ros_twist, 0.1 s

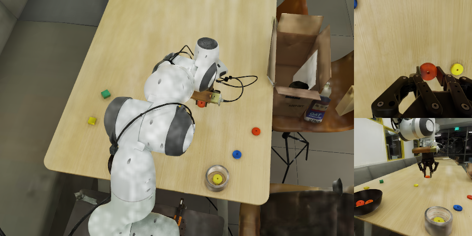R 599 -87 101, -3 0 -100, 5 100 0, 36. Camera -206 -173 1297, 51 12 -85, 23 -97 0

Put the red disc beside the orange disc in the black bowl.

twist: {linear: {x: -0.240, y: 0.149, z: 0.003}, angular: {x: -0.02, y: -0.02, z: 0.37}}
gripper: {position: 0.000}
